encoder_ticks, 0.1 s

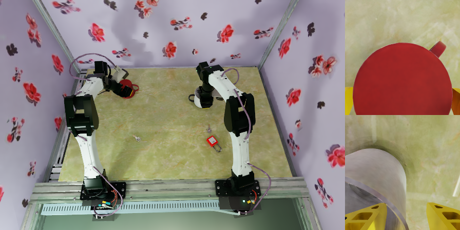R joints 17 129 112 -72 0 100, 429 -184 67, 3 1 -100, -99 -10 -3, 40. L joints 1 129 102 -33 26 34, 544 257 65, 46 -41 -78, -63 -77 3, 94. Camera -162 -8 947, 51 -1 -86, -2 -100 0
2243,3510,3327,1231,2053,3183,40,2063,3511,3207,1669,2346,2438,94

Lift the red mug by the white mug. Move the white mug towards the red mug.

2238,3505,3303,1263,2056,3184,40,2050,3513,3202,1702,2321,2416,94
